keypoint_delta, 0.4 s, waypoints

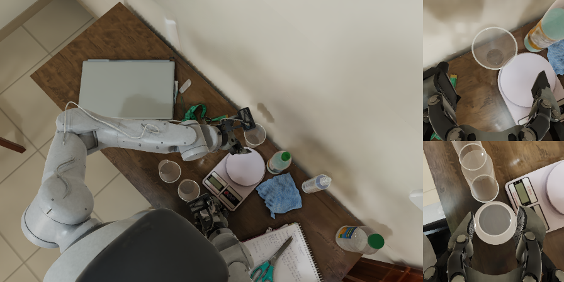R -20 1122 57, -31 70 65, 90 1 43, 57. L 106 1103 285, 67 70 25, 34 0 -94, 105. Camera 1251, 0 97 24, 100 0 0

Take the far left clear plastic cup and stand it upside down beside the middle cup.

R501509499517501506486500491 L506505503502500496499500504
